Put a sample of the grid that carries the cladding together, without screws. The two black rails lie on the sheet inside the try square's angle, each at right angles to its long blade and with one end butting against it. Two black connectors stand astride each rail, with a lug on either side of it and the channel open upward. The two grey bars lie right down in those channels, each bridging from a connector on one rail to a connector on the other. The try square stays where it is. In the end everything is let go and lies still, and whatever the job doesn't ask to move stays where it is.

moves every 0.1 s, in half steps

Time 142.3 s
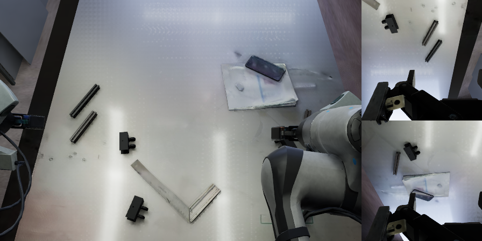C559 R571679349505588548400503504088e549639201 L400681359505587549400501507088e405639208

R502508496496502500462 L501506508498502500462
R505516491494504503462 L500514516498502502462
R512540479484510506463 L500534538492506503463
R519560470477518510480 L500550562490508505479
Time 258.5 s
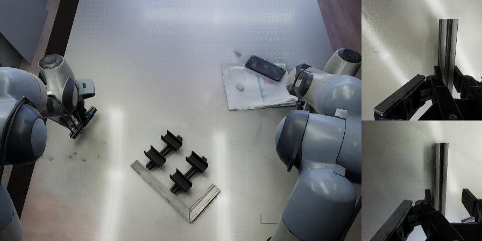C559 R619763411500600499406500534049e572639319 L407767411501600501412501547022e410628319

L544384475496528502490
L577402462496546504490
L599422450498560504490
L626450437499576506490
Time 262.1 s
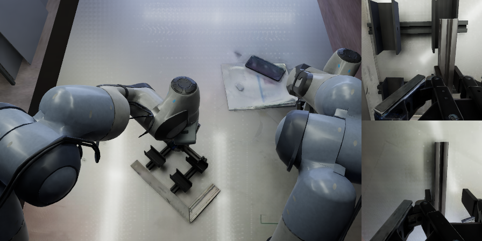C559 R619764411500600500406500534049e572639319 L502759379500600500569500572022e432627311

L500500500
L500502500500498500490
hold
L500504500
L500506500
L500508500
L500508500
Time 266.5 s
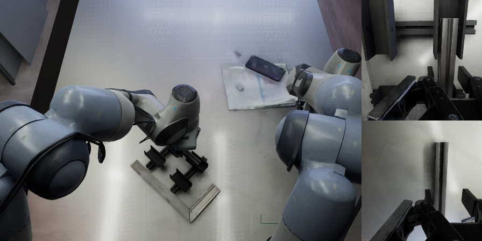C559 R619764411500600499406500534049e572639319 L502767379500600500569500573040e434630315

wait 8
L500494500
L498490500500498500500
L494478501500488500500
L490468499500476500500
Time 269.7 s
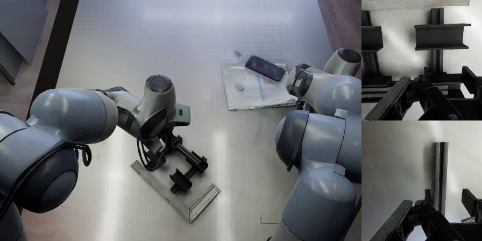C559 R619764411500600499406500534049e572639319 L484761384499600500429499571050e431624307

L500498484
L499496490
L499496494
hold
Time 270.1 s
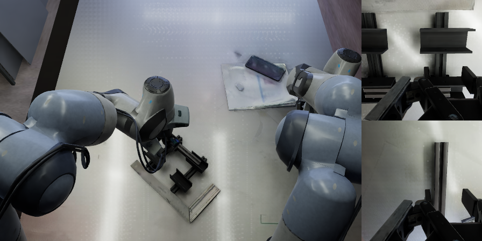C559 R619764411500600499406500534049e572639319 L484761382500600500428500569050e431623306

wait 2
L502504502
L502504502
L502504502
L502504502
L502504502
L500504502
L500504502
L500506502
L500510502
L500516502
L500520502
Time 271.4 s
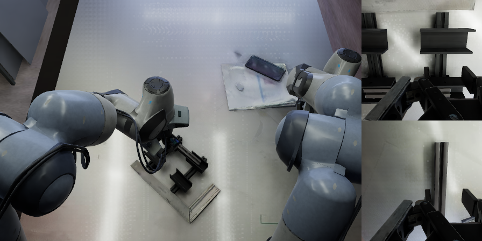C559 R619764411500600499406500534049e572639319 L484761382500600500428500569050e431624306

L500522502
L498522502
L498522502
L498522502
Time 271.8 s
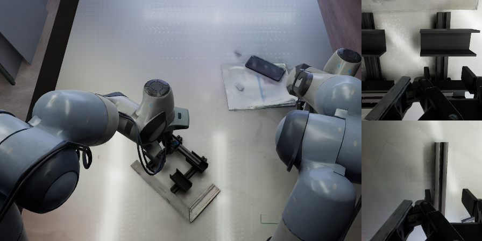C559 R619764411500600499406500534049e572639319 L484764382500600500428500569050e432625307

L498520502
L498520502
L498520502
L498520502
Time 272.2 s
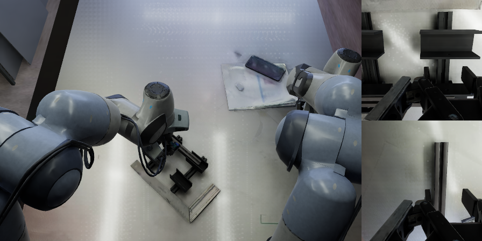C559 R619764411500600499406500534049e572639319 L484767382500600500428501569050e432626308

L498522502
L498522504
L498522504
L498520504
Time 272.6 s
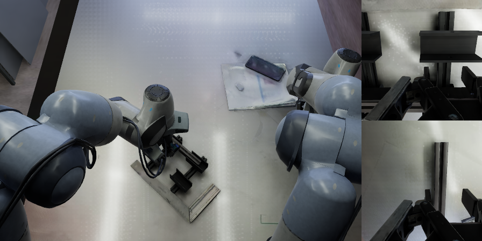C559 R619764411500600499406500534049e572639319 L484769381500600499428501569050e433627310

L500520504
L500520504
L500520504
L500520504
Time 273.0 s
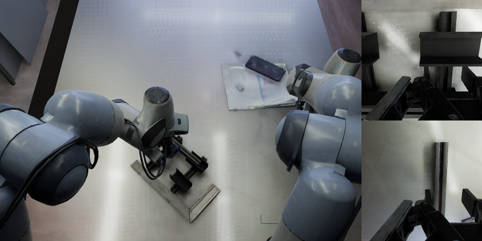C559 R619764411500600499406500534049e572639319 L484772381500600499428501569050e434628311

L500518504
L501518506
L501514506
L501510506
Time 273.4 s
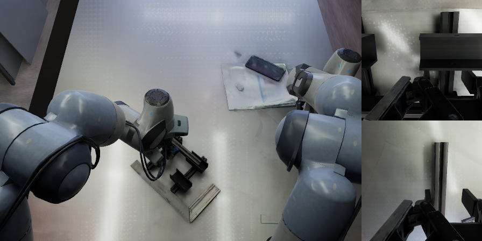C559 R619764411500600499406500534049e572639319 L484774381500600499428501569050e435629312

L501506506
L501504506
L501502506
L501502506
L501502506
L501502506
L501502506
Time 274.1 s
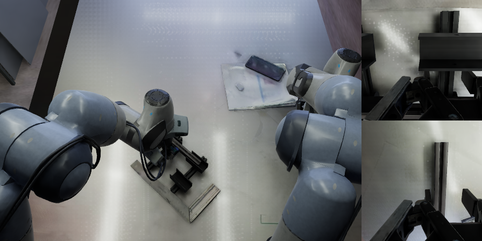C559 R619764411500600499406500534049e572639319 L484775381500600499428501569050e435629313

L500502504
hold
hold
hold
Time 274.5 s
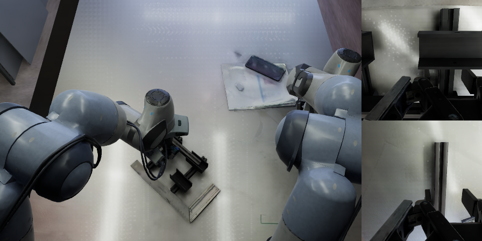C559 R619764411500600499406500534049e572639319 L484775382500600499428501569050e435630313

hold
hold
L498498500500500502460
L498498500500500502460
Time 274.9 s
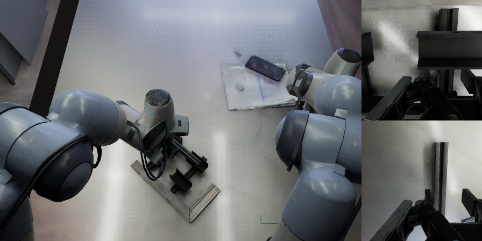C559 R619764411500600499406500534049e572639319 L484775382500600500428500570041e435630313

L498498500500498500460
L500498498500498500467
L500498498500498500480
L500498498500498500480
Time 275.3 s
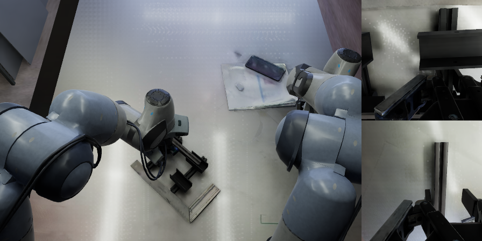C559 R619764411500600499406500534049e572639319 L484775382500600500428500570020e435630313

L500498498500498500480
hold
hold
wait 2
L500498496
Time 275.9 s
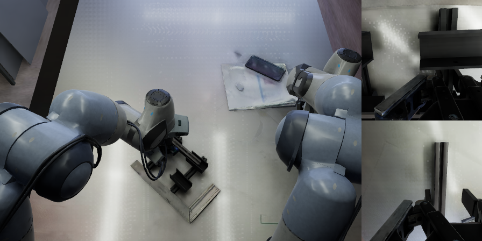C559 R619764411500600499406500534049e572639319 L484775382500600500428500569020e435630313

L498498496
L498500496
L496500496
L496500496
L495500494
L495500494
L495500494
L496500496
L496500496
L496500496
L496500496
L498500496
L498500496
L498500496
hold
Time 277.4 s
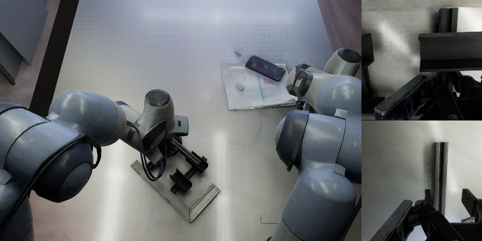C559 R619764411500600499406500534049e572639319 L484775382500600500428500569020e435629313

hold
hold
hold
hold
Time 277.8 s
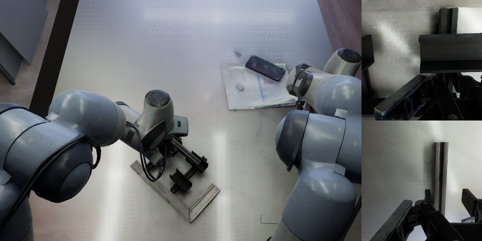C559 R619764411500600499406500534049e572639319 L483775381500600500428500569020e435629313

R502502500 L500500502500500500520
R504504502 L500500502500500500520
R504510502 L500500502500500500520
R504516502 L502498502500500500512
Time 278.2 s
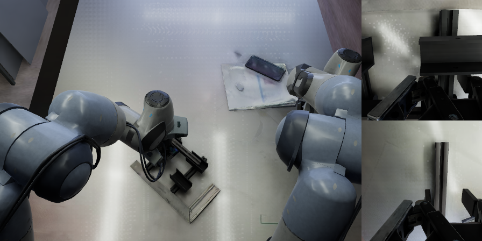C559 R619764411500600499406500534049e572639319 L483776381500600499428500569039e435629313

R504522502 L502496504
R502530504 L505496506
R502538504 L505490506
R503544506 L504486504
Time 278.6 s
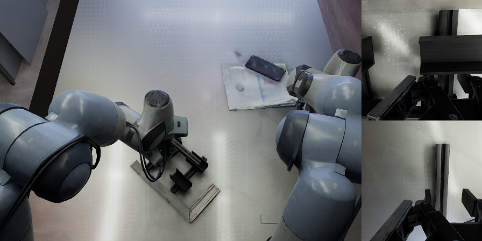C559 R619765410500600499406500534049e572640320 L483775381500600500428500569040e435629312

R503548508 L502470504
R505548510 L502456502
R505546512 L498432500
R505542512 L494412497
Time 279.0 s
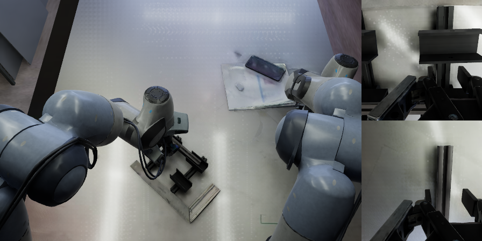C559 R619769410500600498406501533049e573641321 L484771382500600501428500569040e434627310

R505536512 L476398502498496502500
R503532512 L459390508498492500500
R503528512 L428396519496484500500
R503526512 L404406524496478500500
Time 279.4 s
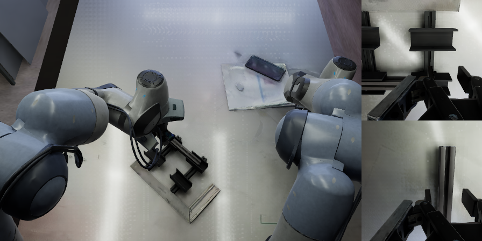C559 R619772410500600498406501533049e573643322 L478754386499600502425498566040e427621302

R503524514 L379424532496472498500
R503522514 L365438538496468498500
R503520514 L356452543496464496500
R503518514 L354458545496464496500
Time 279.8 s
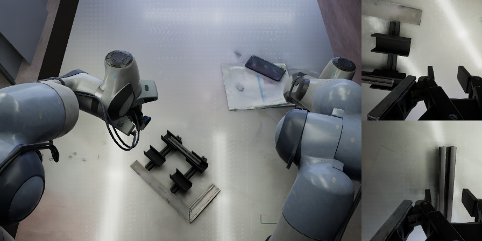C559 R619773410500600498406501533049e573643322 L456744394498600502415497552040e419617298

R503518514 L364464544496464496500
R503516512 L375466541493466495500
R503512510 L401470536493472495500
R503506508 L423472534495476494500
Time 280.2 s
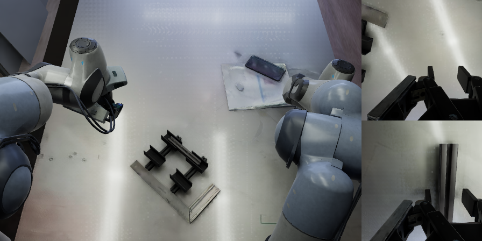C559 R620775411500600499406500534049e573644323 L434739400497600502407497537040e414616297

R503500506 L454478527495484492500
L478484520495488492500
L497488512495494492500
R498498498 L511492509495496492500
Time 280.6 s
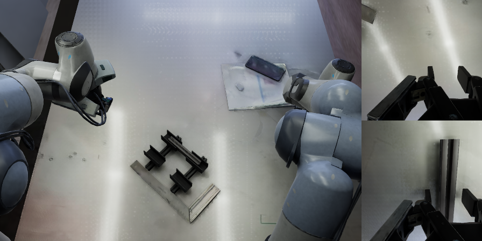C559 R620775412500600500406500534049e574645324 L427737402497600502405497532040e413616297

R498498496 L517494506495498492500
R498498496 L517496504495498492500
R497498494 L517496504495498492500
R497498494 L517496504495498492500
R497498494 L513498505495500494500
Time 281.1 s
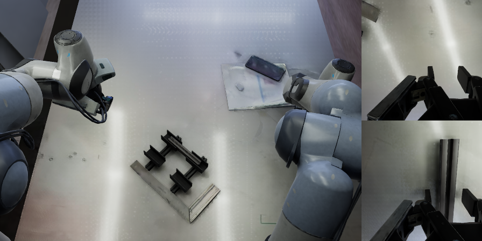C559 R620775412500600500406500534049e574645324 L428736402499600501405499530040e413616297

R497498494 L509500505
R497498494 L507504505
R498498496 L505508506
R498498496 L502508504
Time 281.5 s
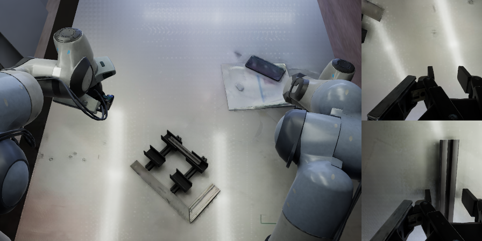C559 R620775412500600500406500534049e574645324 L429736403500600500405500530040e413616297

R500498496 L498508504
L498504502
hold
hold
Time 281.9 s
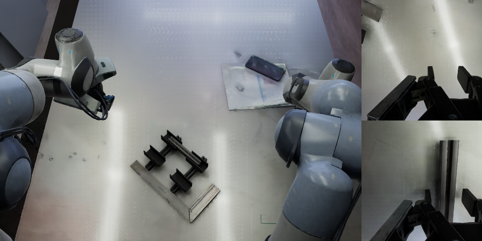C559 R620775412500600499406500534049e574645324 L429737403500600499405500531040e413617298

hold
hold
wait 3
R498498498500500500460
R498498500500500500460
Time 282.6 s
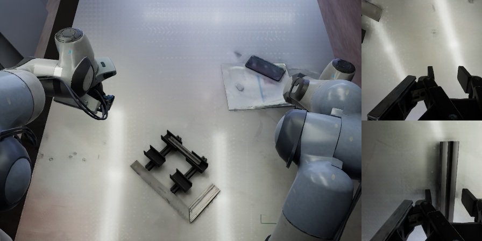C559 R620775411500600499406500534040e574645324 L429737403500600499405500531040e413617298

R500500500500500500460
R500500500500500500468
R500502500500500500478
R500502500500500500478
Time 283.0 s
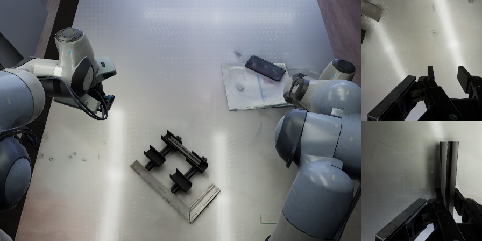C559 R620775411500600499406500534021e574645323 L429737403500600499405500531040e413617298

R500502500500500500478
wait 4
R500494502
R500488502
R500470502
R500452502
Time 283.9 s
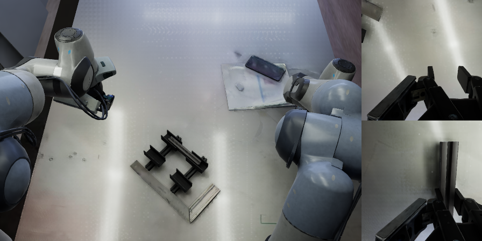C559 R620774411500600499406500534021e573644323 L429737403500600500405500531040e413617298

R496422500
R494402497
R475392488500494498490
R458394478500490498490
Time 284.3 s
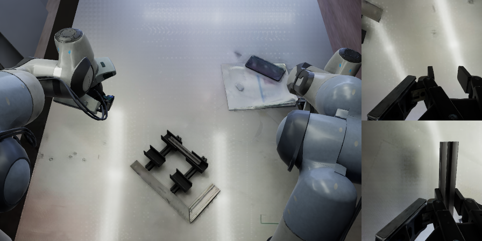C559 R618762412498600500406498533021e572638318 L429737403500600499405501531040e413617298

R424412463500480496490
R399430452497474494490
R371454439497466494490
R350470433497462492490
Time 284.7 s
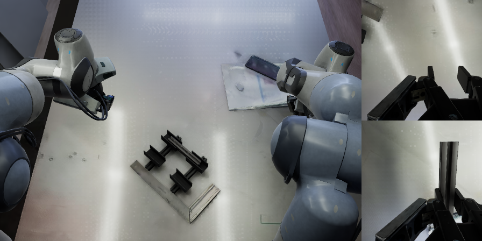C559 R602752407497600499402497521021e565629310 L429737403500600500405500531040e413617298

R342482430499458492490
R342488430503458492490
R344490431503456494490
R346490433505456493490
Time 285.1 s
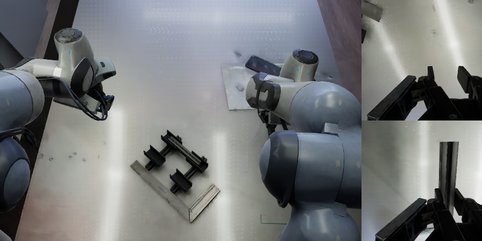C559 R575752396497600498400497500021e558622300 L429737403500600500405500531040e413617298

R349488435505456493490
R349488439505458493490
R349486441505458493490
R350486445505456493490
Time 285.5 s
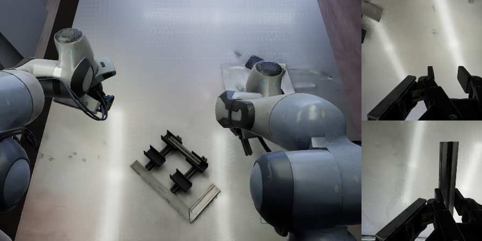C559 R550752386497600497402497478021e552617292 L429737403500600500405500531040e413617298

R350486447507456493490
R348486449507456493490
R348486451508456495490
R346486451508458495490
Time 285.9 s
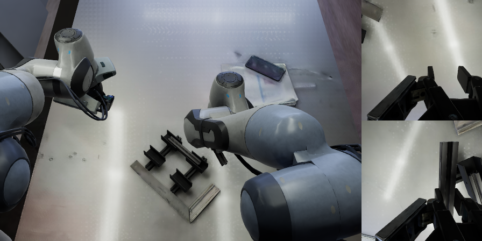C559 R525752376498600496410497457021e547616286 L429737403500600500405500531040e413617298

R347486455508458495490
R345488455508458495490
R357492462508462497490
R368498469508466497490
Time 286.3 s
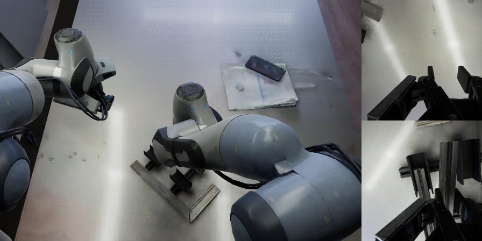C559 R501751366499600496421497438021e543615283 L429737403500600500405500531040e413617298

R396510480508474497490
R415522491508480497490
R440530504506488497490
R459538514506494499490
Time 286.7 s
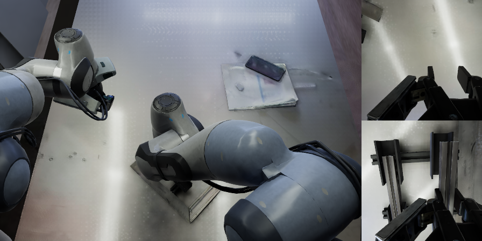C559 R490753361500600497429498429021e540616284 L429737403500600500405500531040e413617298

R474534523
R483530526
R485520526
R486512525506502497490
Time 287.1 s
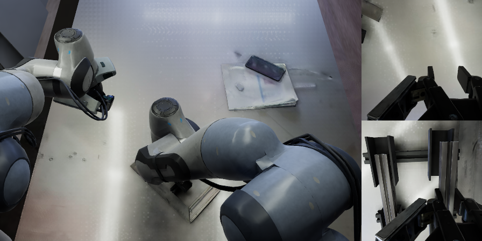C559 R489757360500600497430498428021e539617287 L429737403500600500405500531040e413617298

R486504525506502497490
R486500525506504499490
R486500525506504499490
R486500525506504499490
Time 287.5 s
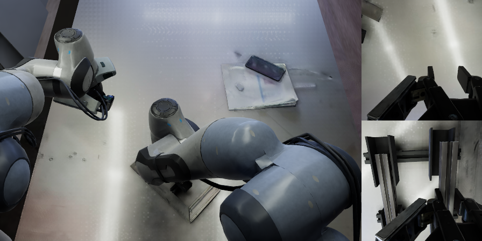C559 R489758361500600498430499429021e539617288 L429737403500600500405500531040e413617298

R486500523
R488502517
R491504511
R496504504
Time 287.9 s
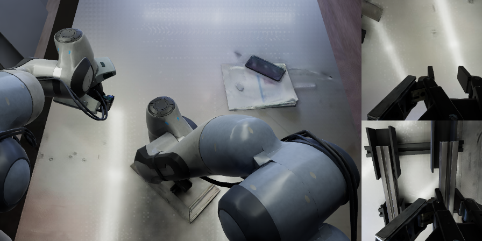C559 R487758364500600500429500430021e539618289 L429737403500600500405500531040e413617298

hold
hold
R504496500
R502496498
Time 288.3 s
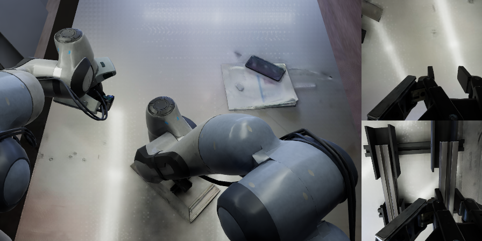C559 R487758364500600500429500430021e539618290 L429737403500600500405500531040e413617298

R502496498
R502496498
R502496498
R502496500
R502496500
R502496500
R504496498500496500490
R506496495502494502490
R506498495502494502490
R505502493
R507504491
R509506491
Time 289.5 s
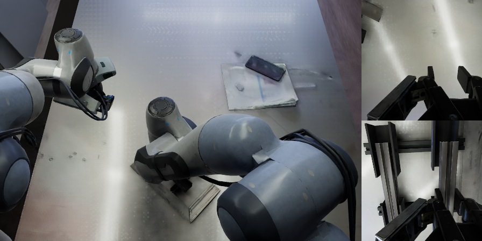C559 R487758364500600500430500429021e539618290 L429737403500600500405500531040e413617298

R507506491
R507504493
R507504493
R507504493
R507504493
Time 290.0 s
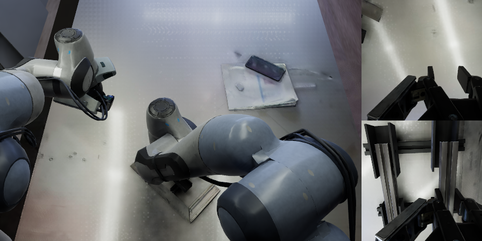C559 R487759364500600500430500429021e539618290 L429737403500600500405500531040e413617298

R508502495
R506500497
R504498500
R502496500
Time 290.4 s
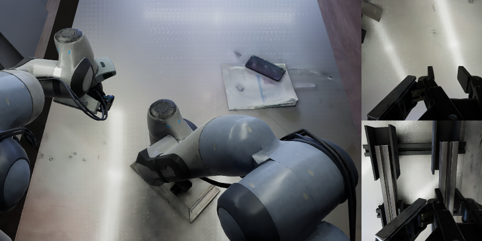C559 R487759363500600500431500428021e539618290 L429737403500600500405500531040e413617298

R502496500
hold
hold
hold
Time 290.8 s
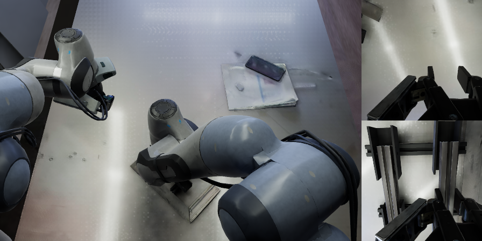C559 R488759363500600501431500428021e539618289 L429737403500600500405500531040e413617298

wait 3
R496502498
R498504498
R498504498
R498506498
R496506498
R496508500
R496508500
R496508500
R496510502
R496510502
R494510503
R494512503
R494512503
R494512505
R494510505
R494510505
R494510505
R494510505
R494510505
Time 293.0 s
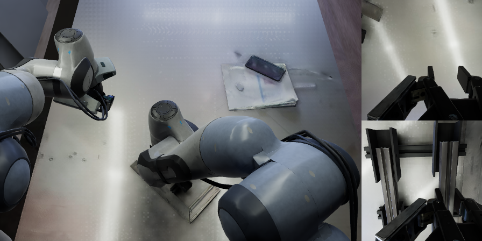C559 R488760363500600501431500428021e539618289 L429737403500600500405500531040e413617298

R496510502
R496508502
R496506504
R496502504
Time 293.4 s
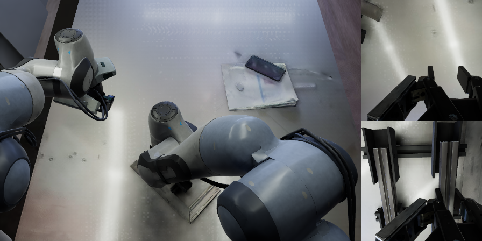C559 R488761362499600500431500428021e539618290 L429737403500600500405500531040e413617298

R498498504
R499496506
R498496504
hold
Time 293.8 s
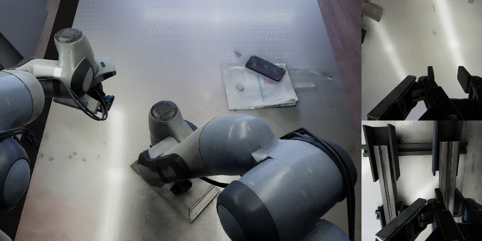C559 R487761363499600501431500428021e539618291 L429737403500600500405500531040e413617298

hold
hold
hold
hold
